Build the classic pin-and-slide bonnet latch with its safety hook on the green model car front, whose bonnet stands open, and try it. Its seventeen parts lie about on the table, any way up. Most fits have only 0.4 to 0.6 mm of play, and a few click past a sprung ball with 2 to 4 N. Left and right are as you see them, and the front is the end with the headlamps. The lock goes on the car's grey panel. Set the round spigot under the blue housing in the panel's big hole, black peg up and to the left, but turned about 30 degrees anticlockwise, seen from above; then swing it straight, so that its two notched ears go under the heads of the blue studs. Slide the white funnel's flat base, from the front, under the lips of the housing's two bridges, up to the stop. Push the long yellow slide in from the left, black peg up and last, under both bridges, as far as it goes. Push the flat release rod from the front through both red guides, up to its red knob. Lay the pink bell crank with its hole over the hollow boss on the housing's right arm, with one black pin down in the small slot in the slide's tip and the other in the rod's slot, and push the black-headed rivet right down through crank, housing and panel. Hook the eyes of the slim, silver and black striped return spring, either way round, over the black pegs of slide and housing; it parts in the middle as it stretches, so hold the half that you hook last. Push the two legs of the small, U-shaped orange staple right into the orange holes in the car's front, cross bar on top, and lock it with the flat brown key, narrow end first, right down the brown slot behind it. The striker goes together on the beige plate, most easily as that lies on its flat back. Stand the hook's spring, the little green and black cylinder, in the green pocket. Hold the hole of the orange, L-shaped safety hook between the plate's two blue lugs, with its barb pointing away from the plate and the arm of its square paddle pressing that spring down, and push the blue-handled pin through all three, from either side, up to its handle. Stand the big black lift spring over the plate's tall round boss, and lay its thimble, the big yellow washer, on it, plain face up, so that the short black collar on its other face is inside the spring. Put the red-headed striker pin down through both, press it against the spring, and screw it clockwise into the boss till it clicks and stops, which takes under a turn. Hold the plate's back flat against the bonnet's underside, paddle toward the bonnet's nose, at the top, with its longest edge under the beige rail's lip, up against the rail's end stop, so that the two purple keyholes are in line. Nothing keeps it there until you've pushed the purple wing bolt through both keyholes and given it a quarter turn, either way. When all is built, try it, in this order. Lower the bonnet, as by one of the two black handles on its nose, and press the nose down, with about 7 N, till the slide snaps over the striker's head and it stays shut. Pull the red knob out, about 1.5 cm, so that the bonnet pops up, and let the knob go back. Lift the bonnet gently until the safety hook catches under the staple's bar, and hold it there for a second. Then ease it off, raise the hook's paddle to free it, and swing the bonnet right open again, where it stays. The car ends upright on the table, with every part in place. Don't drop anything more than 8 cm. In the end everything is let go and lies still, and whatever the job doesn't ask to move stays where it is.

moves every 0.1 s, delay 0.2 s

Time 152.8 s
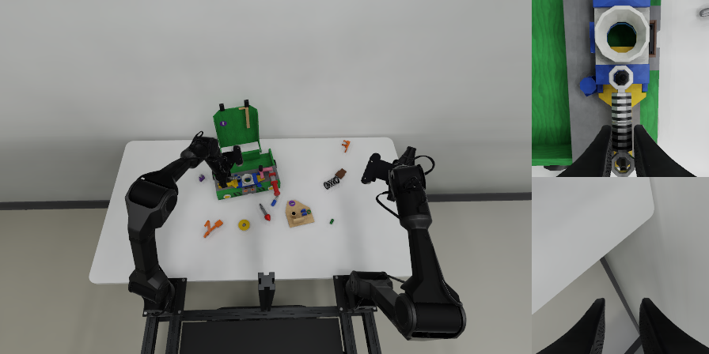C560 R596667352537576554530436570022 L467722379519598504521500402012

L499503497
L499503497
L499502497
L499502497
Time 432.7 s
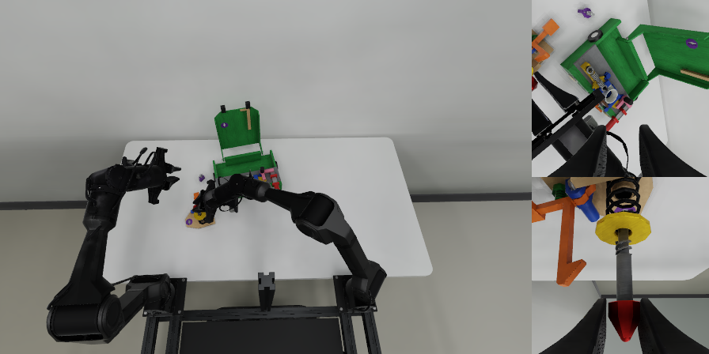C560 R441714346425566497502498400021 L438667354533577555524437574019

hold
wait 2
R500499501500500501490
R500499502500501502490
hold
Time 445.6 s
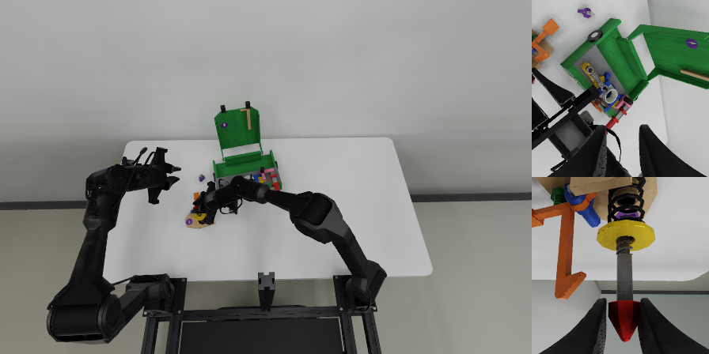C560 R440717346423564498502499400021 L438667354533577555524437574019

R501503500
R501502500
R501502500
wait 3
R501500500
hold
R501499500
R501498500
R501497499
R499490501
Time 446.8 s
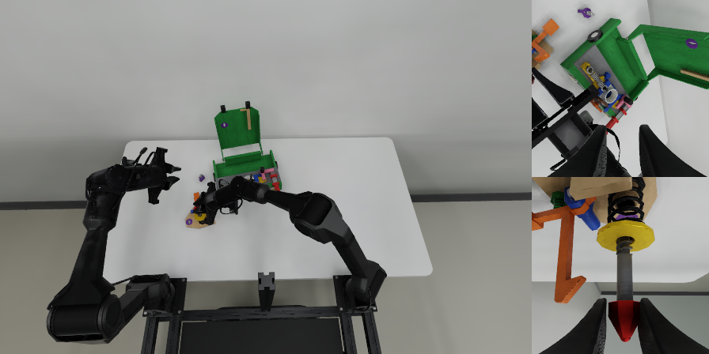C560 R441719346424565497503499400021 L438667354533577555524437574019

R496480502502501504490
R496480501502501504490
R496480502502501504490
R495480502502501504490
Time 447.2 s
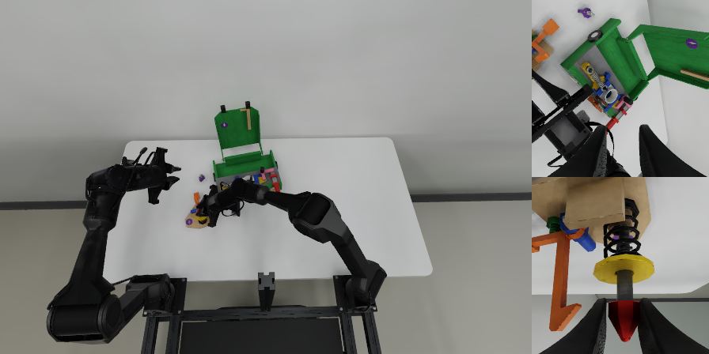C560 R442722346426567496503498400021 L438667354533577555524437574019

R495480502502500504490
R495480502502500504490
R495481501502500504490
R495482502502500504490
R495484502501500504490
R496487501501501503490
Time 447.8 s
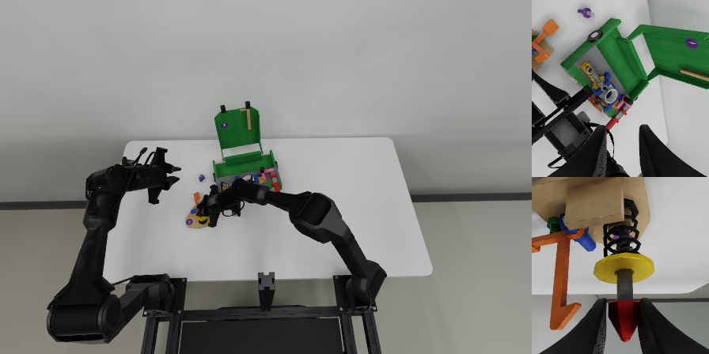C560 R443721346426567497503498400021 L438667354533577555524437574019

R496491501
R497493501
R498497501
R498498501
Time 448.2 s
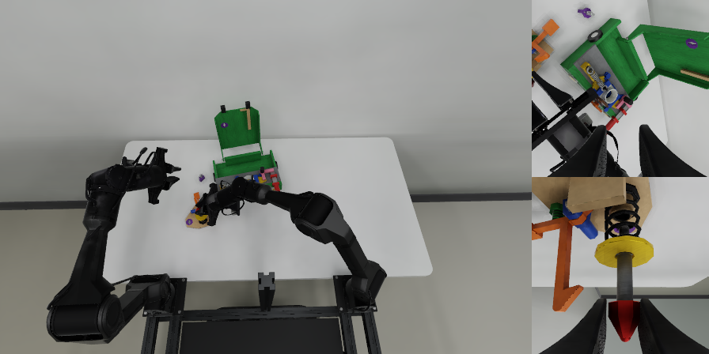C560 R442719346424565497502499400021 L438667354533577555524437574019

R498498500
hold
hold
hold
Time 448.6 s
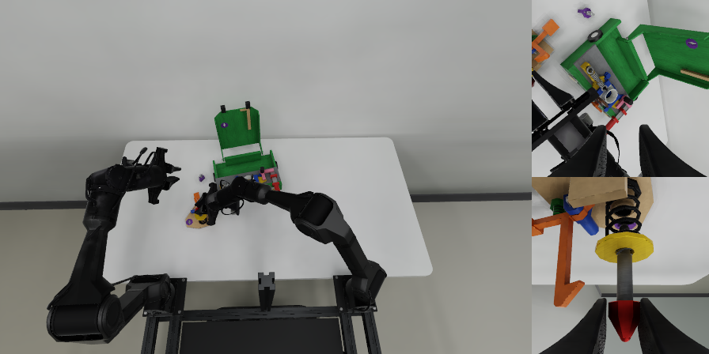C560 R442718346424565498502499400021 L438667354533577555524437574019

R500501501
R499502501500499500490
R499502501
R499504500
R500509500
R501512500
R501514500
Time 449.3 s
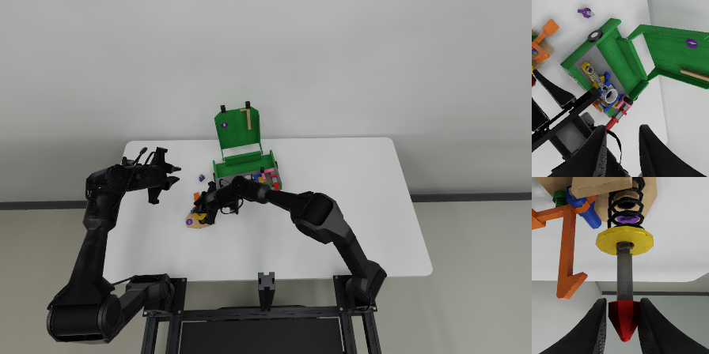C560 R441717346423564498502500400020 L438667354533577555524437574019

R501516500
R501514499
R501512499
R502510499
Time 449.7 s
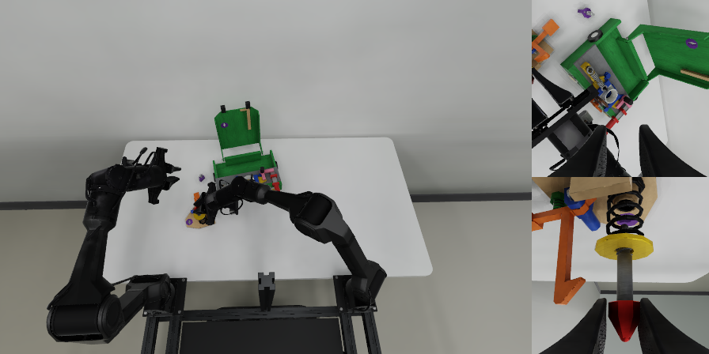C560 R441718346423564497503500400020 L438667354533577555524437574019

R502509500
R502510500
R502510499
R502508499
R501506499
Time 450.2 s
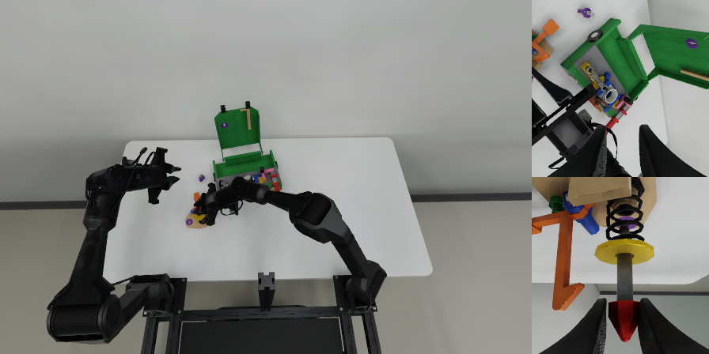C560 R441719346423564497503499400020 L438667354533577555524437574019

R501504499
R501503499
R501502500
hold
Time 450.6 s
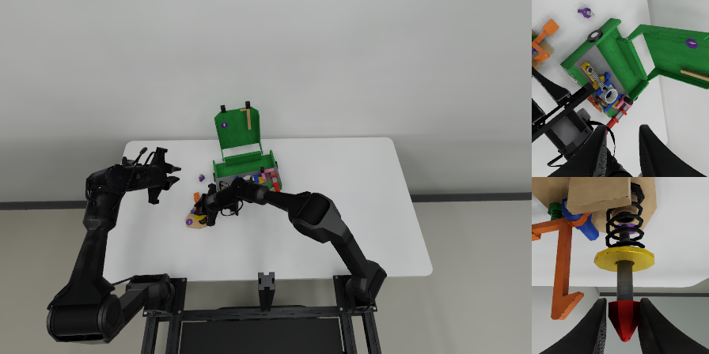C560 R441720346424564497503499400020 L438667354533577555524437574019

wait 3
R501504500
R500506500
R500508501
R500508501
R500508501
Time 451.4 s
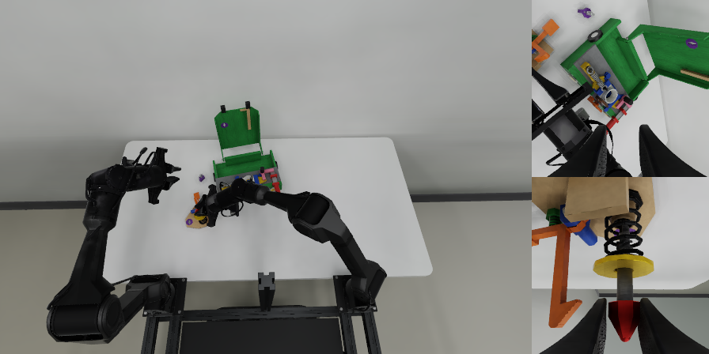C560 R441722346424565497503499400020 L438667354533577555524437574019

R500508501
R500506501
R500503501
hold
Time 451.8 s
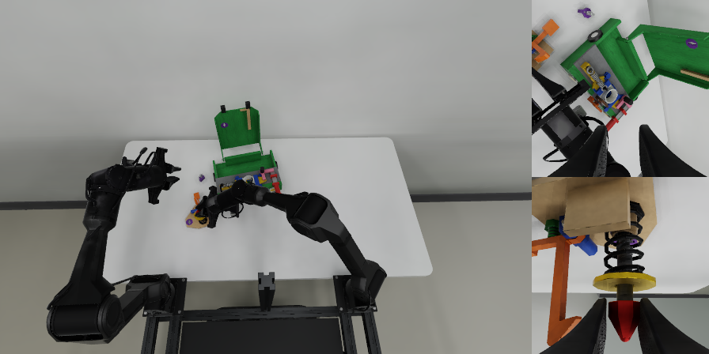C560 R441725346424565497503499400020 L438667354533577555524437574019

hold
hold
R500499501501500500514
R500499501501500500508
R500499500501500500505
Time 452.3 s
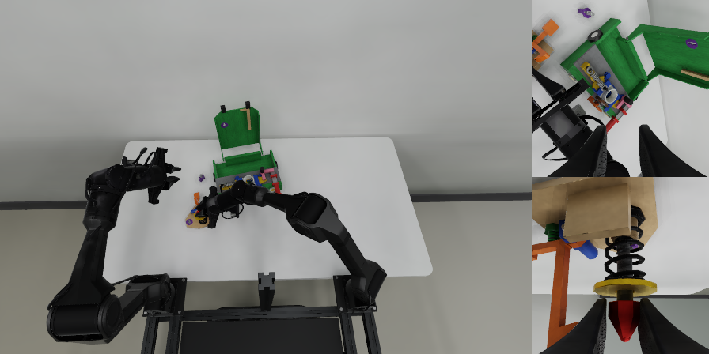C560 R441725346424565497503499400021 L438667354533577555524437574019

R500499500
hold
hold
R504496499 L502520497493495502500
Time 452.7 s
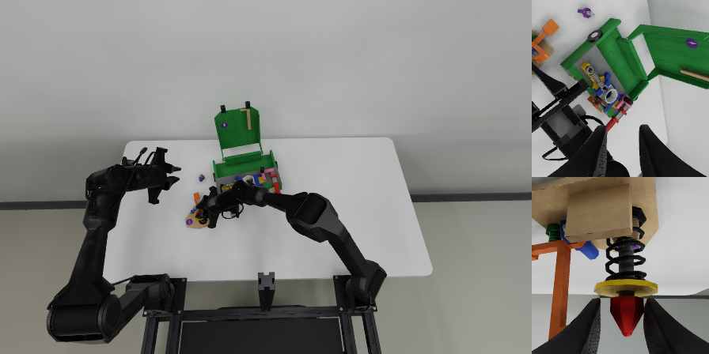C560 R441725346424565497503500400028 L438667354533577555524437574019

R508493499 L504539495485490505500
R513487500 L504559493477485508507
R515481503 L502569492473482510507
R528473504502501500500 L502572491472481511509
R540467503503500499500 L502572490472481511506
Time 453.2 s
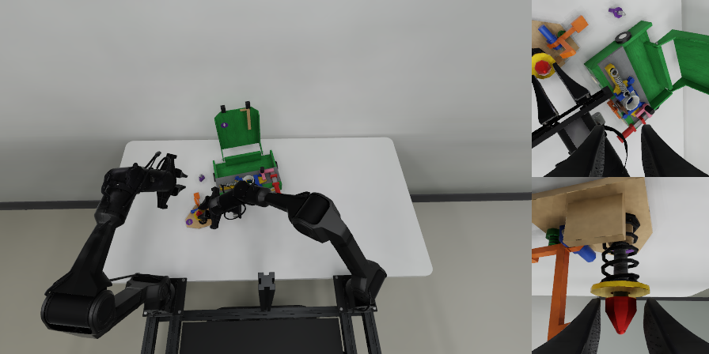C560 R444724346425566497503500400028 L440679352525587543520452585024

R554465503508499495500 L502568490473482511509
R562464503512498492500 L502564490475483510507
R567466503514498490500 L501555491481487508500
R569467503514499489500 L500549492486490507500
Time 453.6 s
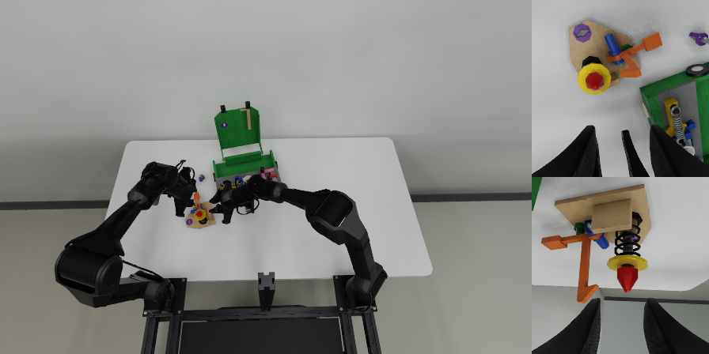C560 R457714347426567502502505400028 L442702349508598516505484599036

R569468503515500488500 L499531495492495504500
R569469503515500488500 L498516496497498503500
R570470503514499488500 L497506497
R571470503514499488500 L497503496
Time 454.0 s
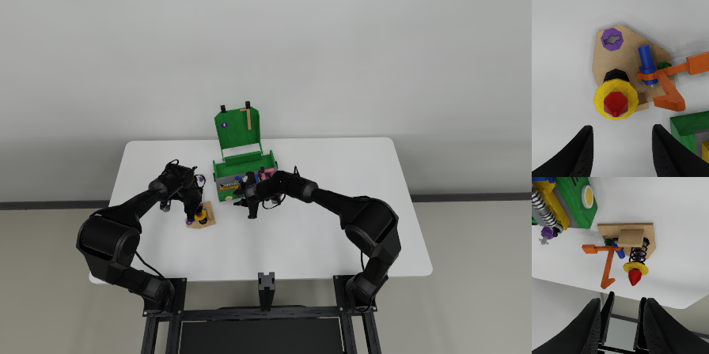C560 R479702349434574514504522403028 L443716348501600502496498600037

R571470503514499488500 L497503496
R570470503514500488500 L497503496
R570470503514500487500 L497502497
R571471502515499487500 L498501498
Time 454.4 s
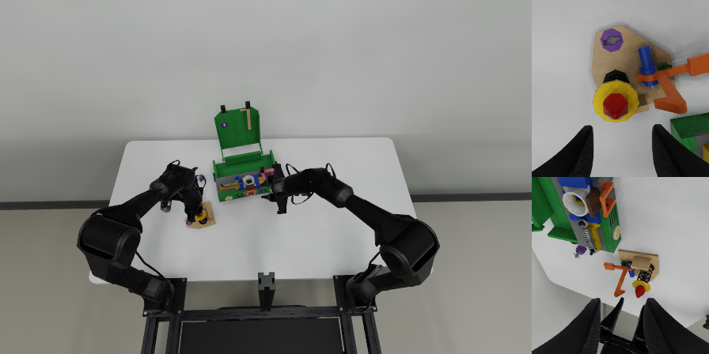C560 R502690350442577526508537407028 L443717348501600502496498600037

R571471502515499486500
R571471502515499486500
R570471502514499487500
R571470502515499487500
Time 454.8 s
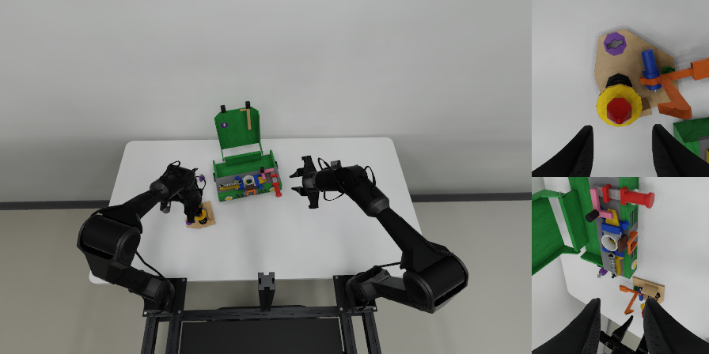C560 R525679352452578540512551415028 L442717347500600501495499600037

R565470502514498487500
R558468502514498489500
R535477500509498493500
R516486499505498496500
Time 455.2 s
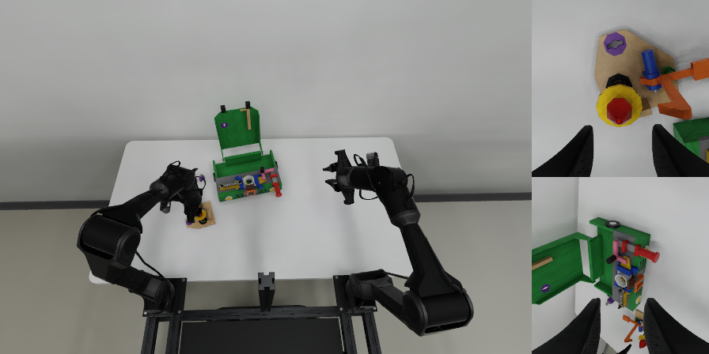C560 R549670353463577552519561424028 L442717347500600501495499600037

R504493499
R501494500
R501494501
R501494500
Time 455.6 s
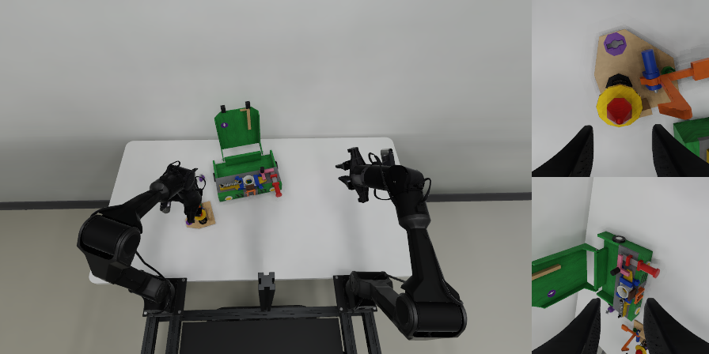C560 R555667353465576555523564427028 L442717347500600501495499600037

R501495500
R501497500
hold
hold
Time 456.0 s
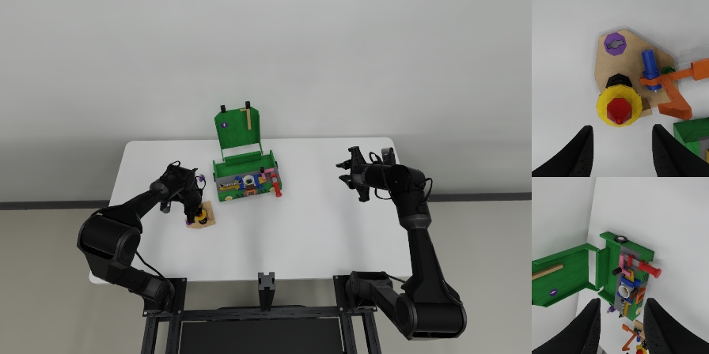C560 R555666353465575556524565428028 L442717347500600501495499600037

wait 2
L500507500
L500513500
L500516500
L499512501
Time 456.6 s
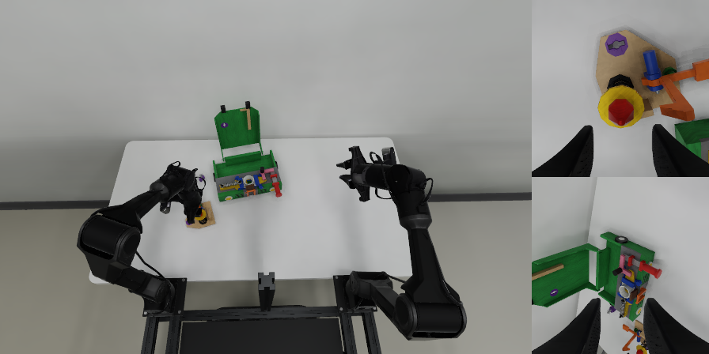C560 R555666353465575556524565428028 L442718347500600501495499600037

L499511501499500500493
L499510500499500500493
L499512500
L499512499
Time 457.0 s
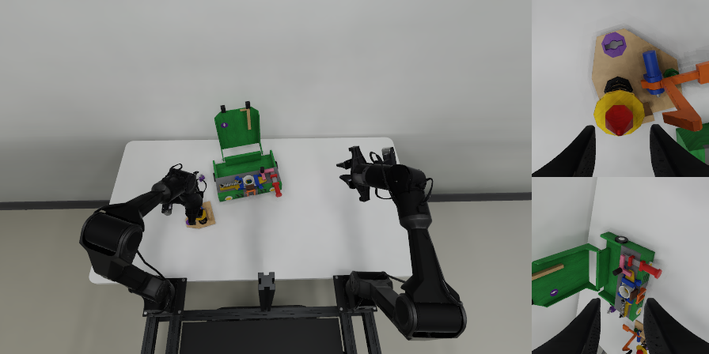C560 R555666353465575556524565428028 L442721347500600502496498600033

L499511500
L499510500
L499508500
L498505500
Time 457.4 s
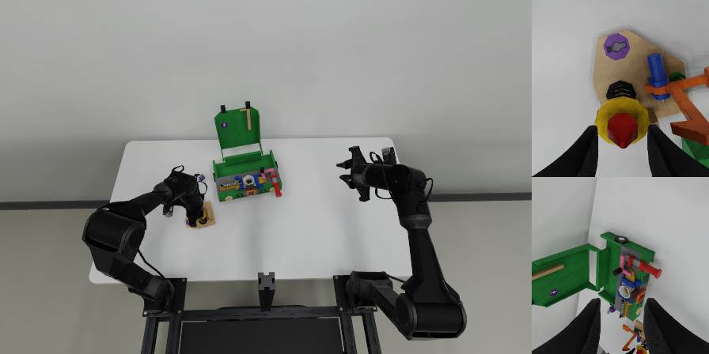C560 R555666353465575556524565428028 L442724347500600501496499600031

L498503500
L499503500
L499503500499500500469
L499503500499500500469
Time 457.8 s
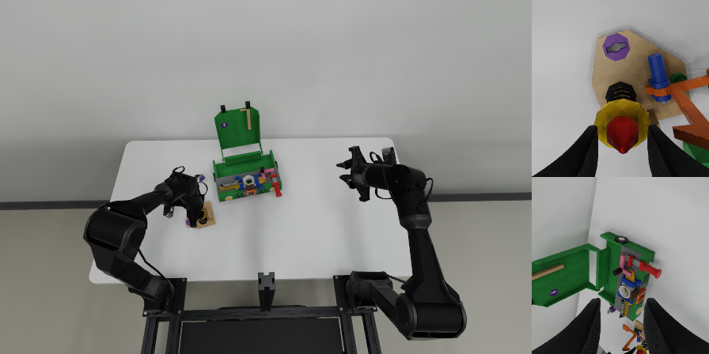C560 R555666353465575556524565428028 L442725347500600502496498600031

L499502500499500500480
L499502500499500500480
L499502500499500500480
hold
hold
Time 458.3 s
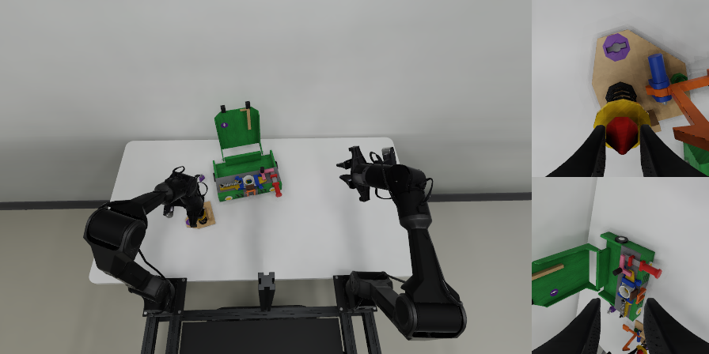C560 R555666353465575556524565428028 L442725347500600501496499600021

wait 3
L501502500
L502502500
L502505500
L502507500
L501507500
L501506500
L501506500
L501506501
L501507500
L501506500
L502506500
L501507500
L501506500
L501506500
L501506500
L501506500
L501507500
L501506500
L502506500
L502506500500517501490
L502506499500533501490
L501506499500546501490
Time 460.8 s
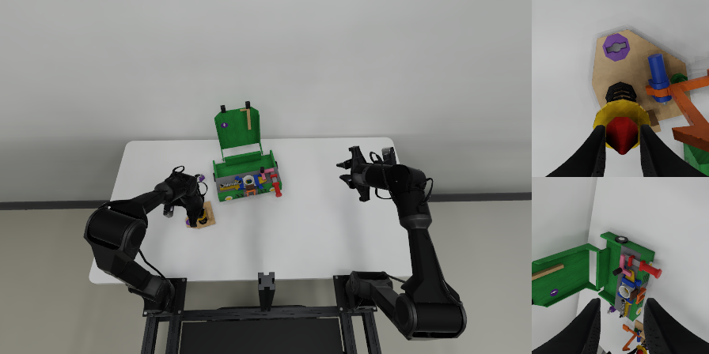C560 R555666353465575556524565428028 L442725347500600501497499600021

L501506499500551501490
L500506499500552501490
L500505499500552502490
L500505499500552502490
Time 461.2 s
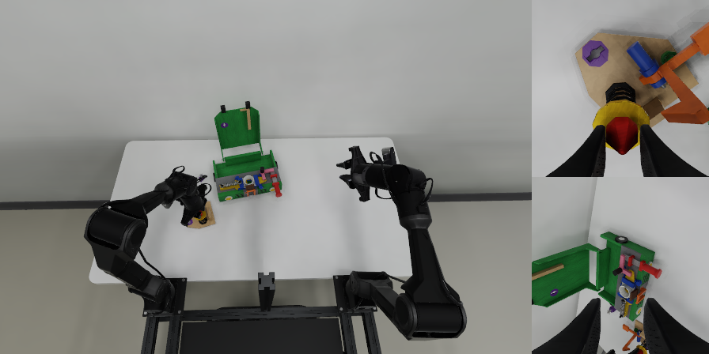C560 R555666353465575556524565428028 L443726347500600501543499590021

L500505499500552501490
L500505499501552501490
L500505499501552502490
L500504498501552502490
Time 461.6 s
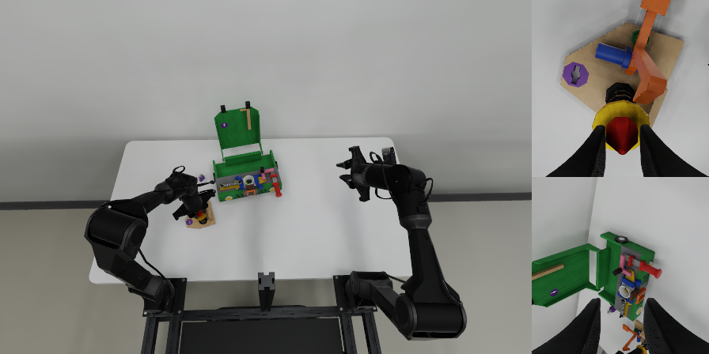C560 R555666353465575556524565428028 L443726347500600501586499552021

L499504499501552501490
L499504499501552501490
L499504499501552501490
L500504499501552501490
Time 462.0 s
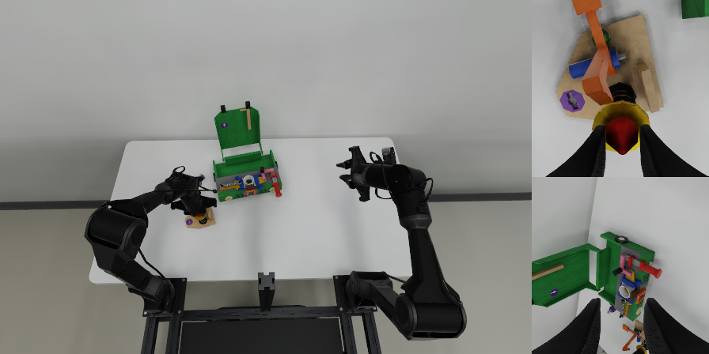C560 R555666353465575556524565428028 L443726346501600501600499496021

L500503499501552501490
L500503499501552501490
L500503499501552501490
L501503499501551501490
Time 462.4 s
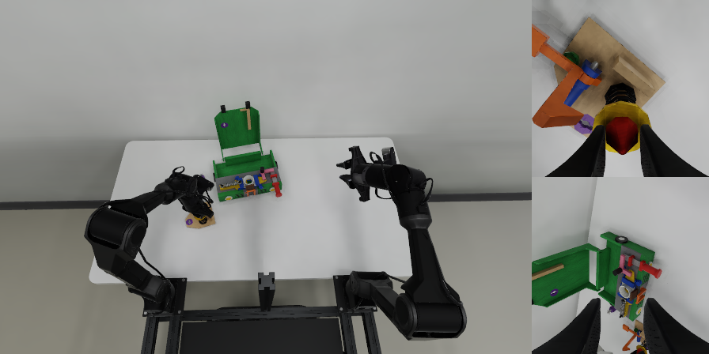C560 R555666353465575556524565428028 L443726346501600500581500441021

L501503499501551501490
L501502500501551501490
L500502500501552501490
L500502500501536500490
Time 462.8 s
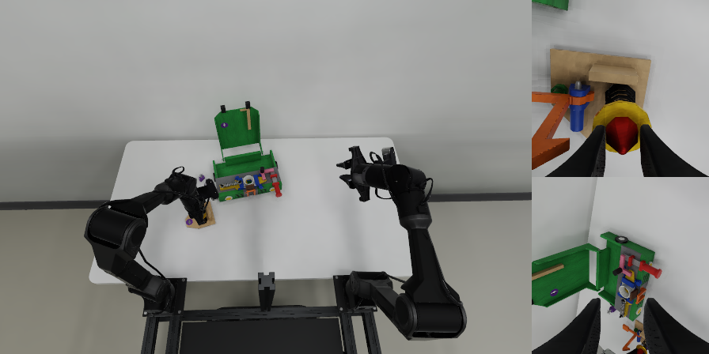C560 R555666353465575556524565428028 L443726346501600500536500407021

L501502500501519500490
L500502500501505500490
hold
L501502500
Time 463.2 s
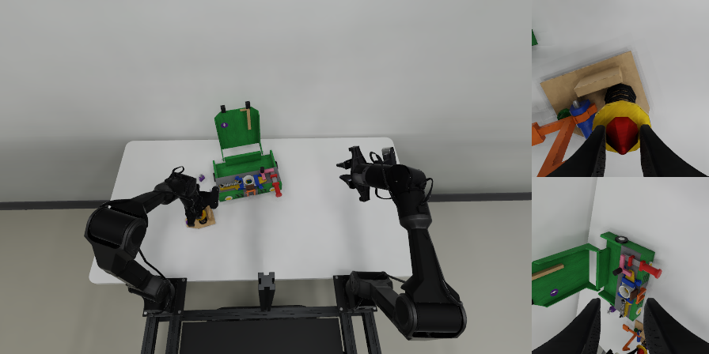C560 R555666353465575556524565428028 L442727346501600500498500400021

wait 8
L501500500
L501498500500500499490
L500498500500500499514
L501498500500500499510
L501498500500500499507
L502497499
L502497500
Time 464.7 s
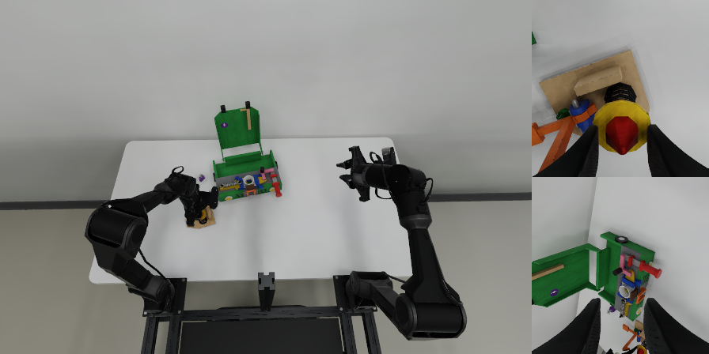C560 R555666353465575556524565428028 L442727346501600500498500400030

L502497500
L502492500
L501489500
L501490500501480499500
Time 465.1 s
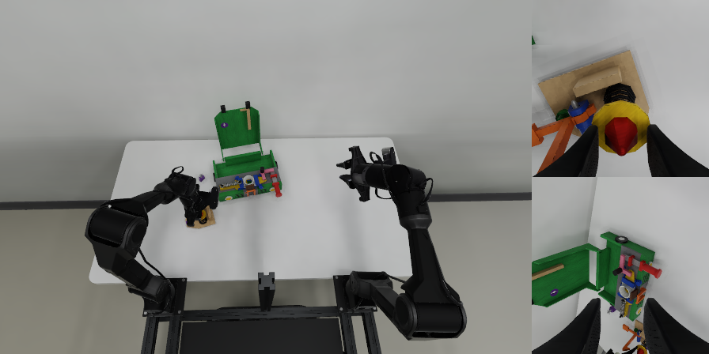C560 R555666353465575556524565428028 L442727345501600499498499400030

L501492501500460499500
L501494501500444499500
L500496501499439499500
L500496501499438499500
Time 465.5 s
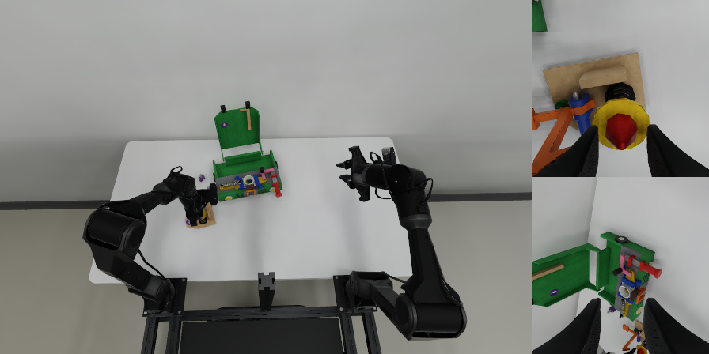C560 R555666353465575556524565428028 L442726345502600500523500403030

L500496501499438499500
L500496501499438499500
L501496501500438499500
L501496501500438499500
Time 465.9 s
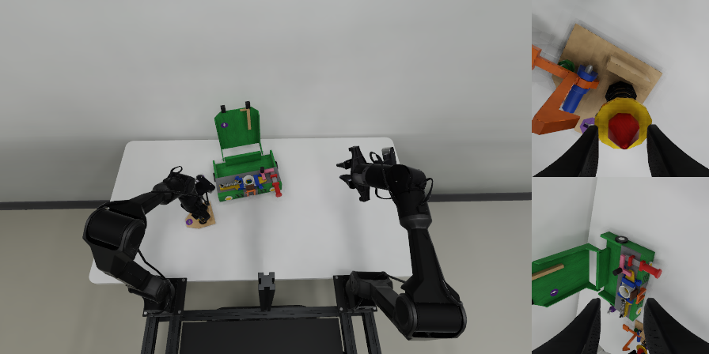C560 R555666353465575556524565428028 L443726346502600500580499440030

L501497501500438499500
L501497501500439500500
L501497501499439500500
L501497502499439500500
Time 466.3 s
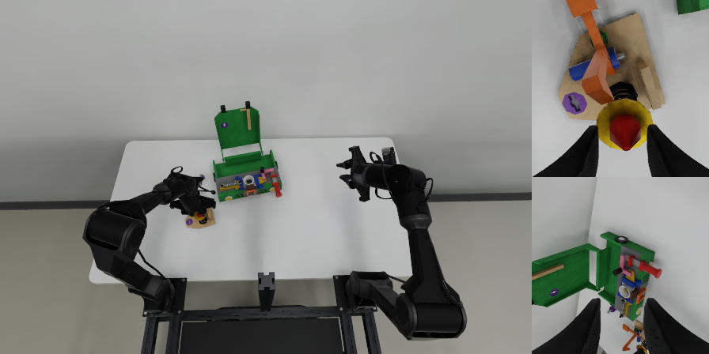C560 R555666353465575556524565428028 L443726346502600501600498506030

L501497502500439500500
L501498502500439500500
L501498502499439500500
L500498502499439500500
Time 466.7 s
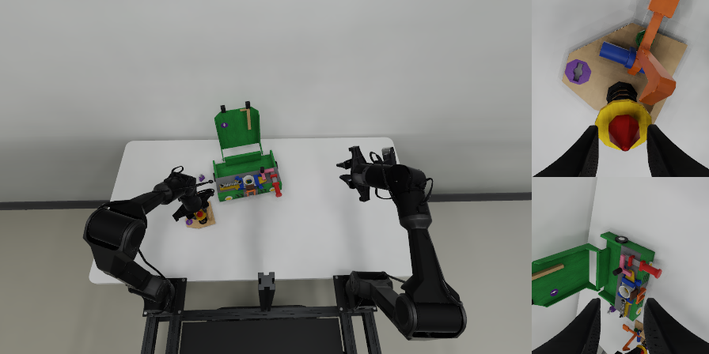C560 R555666353465575556524565428028 L443725347501600501572499569030

L500499502499439500500
L500503502500459500500
L500508502500478500500
L500506502501493501500
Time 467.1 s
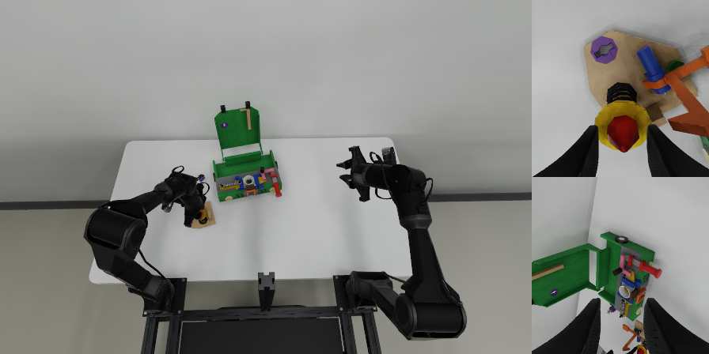C560 R555666353465575556524565428028 L442726347501600501513499599030

L500504501
hold
hold
L499501500500501501470
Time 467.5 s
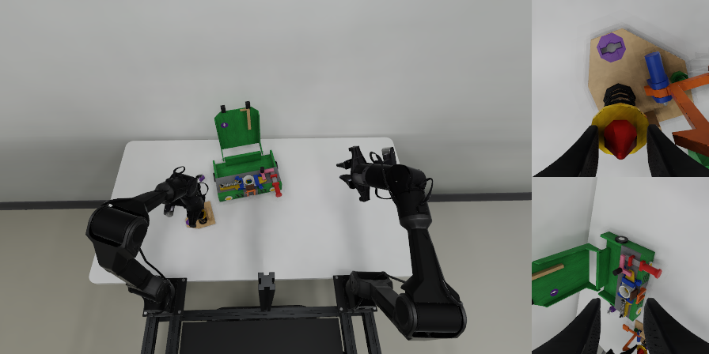C560 R555666353465575556524565428028 L443727347501600501501499600030

L499501500500501501470
L499500499500501501480
L499500499500500501480
L499500499499500500480
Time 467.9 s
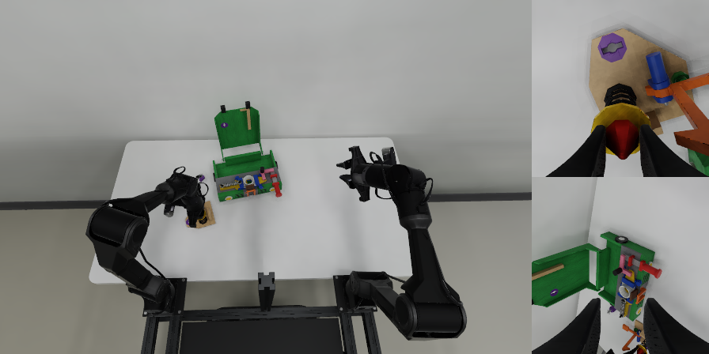C560 R555666353465575556524565428028 L443727347500600501501499600021

hold
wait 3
L500501500500515501490
L500503500501530502490
L500503500501541502490
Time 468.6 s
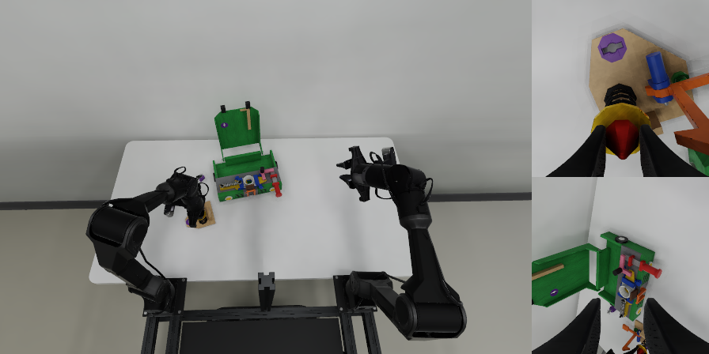C560 R555666353465575556524565428028 L443727347500600501502499600020

L499503501501546503490
L499503500501548502490
L499503500501548502490
L500503500501548501490
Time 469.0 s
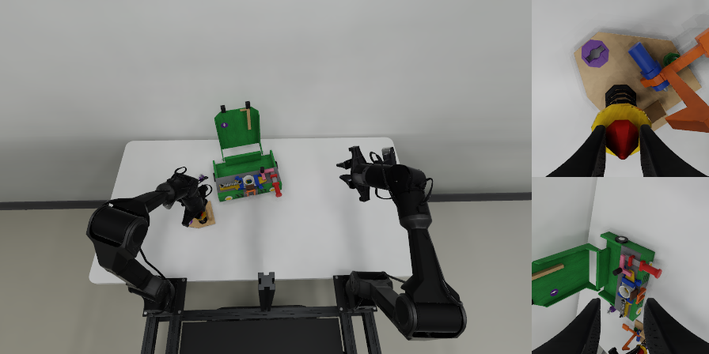C560 R555666353465575556524565428028 L443727347500600502542499591020

L500503500501547501490
L500503500502547501490
L500503500502547501490
L500502500502547501490
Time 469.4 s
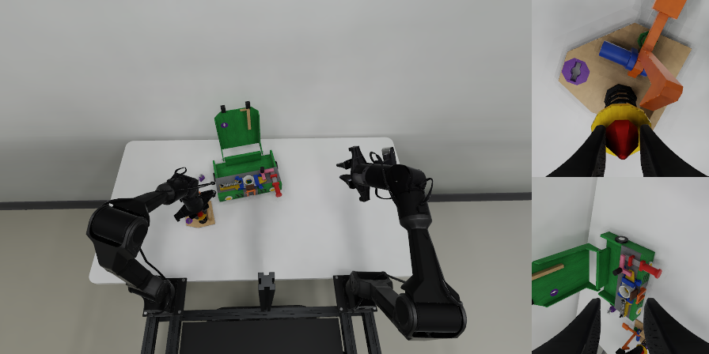C560 R555666353465575556524565428028 L443728347500600502583499556020

L500502500501547501490
L500502500501532500490
L500502500501516500490
L500502500501505499490
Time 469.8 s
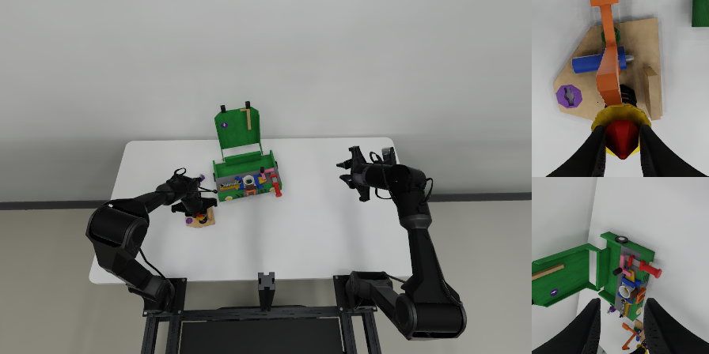C560 R555666353465575556524565428028 L443728347500600502600499508020

hold
hold
hold
hold
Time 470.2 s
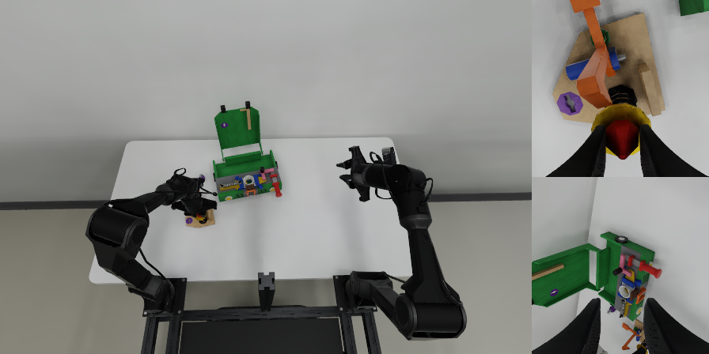C560 R555666353465575556524565428028 L443728346501600502600500498020

hold
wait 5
L501502500500512500490
L500503500499524500490
L500503500499533500490
